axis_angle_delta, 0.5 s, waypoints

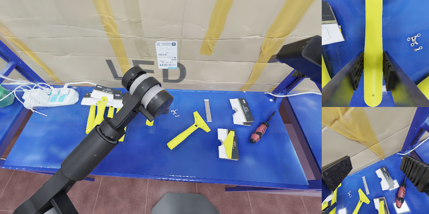R 588 -207 240, 69 -3 -73, -37 -88 -31, 79. L 532 202 50, 25 -3 -97, -10 -100 1, 26. Camera 252 139 559, 51 5 -86, 3 -100 -3

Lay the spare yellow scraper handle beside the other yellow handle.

right position: 0.0 0.0 0.0; gripper: 8.0
left position: -10.0 -2.0 -0.2; rotation: -0.03 -0.02 1.00 6.1; gripper: 1.5
